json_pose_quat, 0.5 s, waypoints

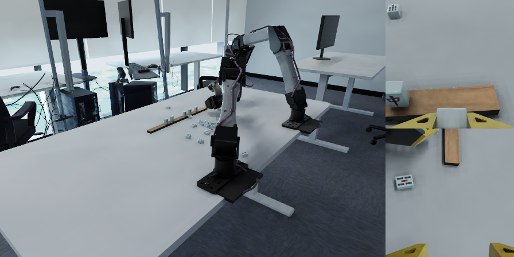R 422 -303 146, 20 62 -76, 96 2 27, 38. L 411 -141 47, 91 -1 -40, -2 -100 -3, 16. Camera -396 932 476, 60 -70 -39, -76 -65 0
{"right": {"position": [0.422, -0.303, 0.146], "rotation": [0.141, -0.623, -0.700, -0.319], "gripper": 0.038}, "left": {"position": [0.411, -0.141, 0.047], "rotation": [0.005, -0.838, 0.016, -0.546], "gripper": 0.016}}

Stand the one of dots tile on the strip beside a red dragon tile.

{"right": {"rotation": [0.142, -0.623, -0.699, -0.320], "gripper": 0.039}, "left": {"position": [0.447, -0.139, 0.034], "rotation": [0.005, -0.832, -0.015, -0.555], "gripper": 0.009}}
